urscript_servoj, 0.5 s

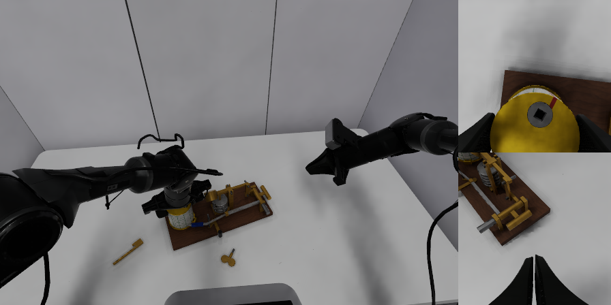R joints -15 110 -71 53 62 -112, 398 -244 153, 26 68 -69, 93 -36 0, 0. L joints -40 116 -79 25 50 -77, 369 96 77, 30 14 -94, 39 -92 -1, 64. Camera -36 -13 635, 73 -4 -69, -7 -100 -1
servoj([-0.2642, 1.9202, -1.2351, 0.9216, 1.0861, -1.9515]) # right
rq_move(255) # right
servoj([-0.7000, 2.0266, -1.3732, 0.4355, 0.8785, -1.3428]) # left
rq_move(93) # left

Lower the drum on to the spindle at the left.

servoj([-0.6983, 2.0289, -1.3780, 0.4347, 0.8796, -1.3402]) # left
rq_move(48) # left
